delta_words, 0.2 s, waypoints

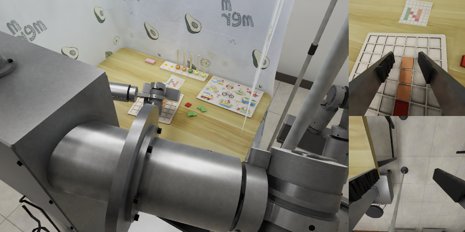R 405 730 491, 0 100 4, 87 2 -50, 96. L -59 847 947, 3 76 65, 97 12 -19, 42. Camera 890, -1 72 69, 100 1 0

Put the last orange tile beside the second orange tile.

L right 3 up 1 near 28 tipnear 1 cw 3 open 1
